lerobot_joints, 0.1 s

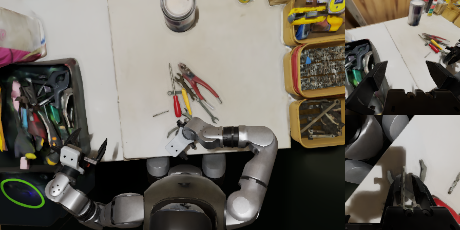R joints -65 -33 84 -20 8 36 54, 129 18 12, -31 31 -90, 70 71 0, 20. L joints 22 39 73 -48 -19 72 -80, 163 278 181, 75 -31 -59, -37 -93 3, 82. Camera 292 -7 874, -9 6 -99, 0 -100 -6
{"right_j1.pos": -65.4, "right_j2.pos": -32.6, "right_j3.pos": 83.7, "right_j4.pos": -20.5, "right_j5.pos": 8.4, "right_j6.pos": 35.8, "right_j7.pos": 54.4, "right_grip.pos": 25, "left_j1.pos": 22.2, "left_j2.pos": 39.4, "left_j3.pos": 72.7, "left_j4.pos": -47.9, "left_j5.pos": -19.0, "left_j6.pos": 71.7, "left_j7.pos": -80.5, "left_grip.pos": 100}

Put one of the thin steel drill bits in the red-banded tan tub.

{"right_j1.pos": -65.5, "right_j2.pos": -32.6, "right_j3.pos": 83.7, "right_j4.pos": -20.5, "right_j5.pos": 8.4, "right_j6.pos": 35.8, "right_j7.pos": 54.2, "right_grip.pos": 20, "left_j1.pos": 22.2, "left_j2.pos": 39.4, "left_j3.pos": 72.7, "left_j4.pos": -47.9, "left_j5.pos": -19.0, "left_j6.pos": 71.7, "left_j7.pos": -80.5, "left_grip.pos": 100}
